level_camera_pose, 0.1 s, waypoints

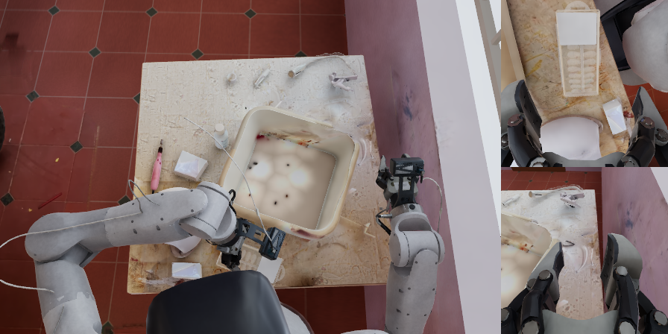R 351 986 403, -2 23 97, 100 0 3, 41. L -21 1041 177, 32 93 -19, -35 -7 -93, 102. Camera 1206, -1 93 36, 100 1 0
R588747351498523597600500503041 L495760294532593481465493407102

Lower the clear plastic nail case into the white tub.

R588747351498523597600500502040 L497773294538591485463501407102
